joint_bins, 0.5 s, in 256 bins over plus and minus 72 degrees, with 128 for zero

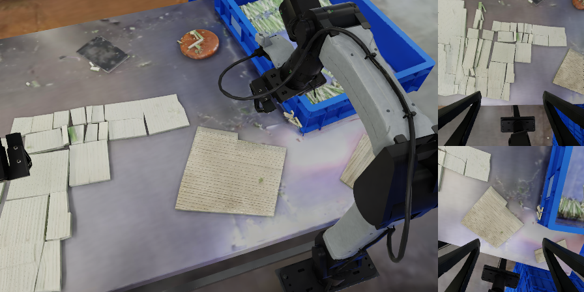R joints -1 88 92 -77 -7 -15, 323 -238 236, 30 12 -95, 26 -96 -4, 98. L joints 12 77 97 -85 7 11, 271 289 306, 44 -3 -90, -2 -100 2, 98. Camera -109 31 813, 52 -17 -84, -31 -95 0

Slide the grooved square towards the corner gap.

145 172 151 129 125 112 255 128 128 128 128 128 128 255
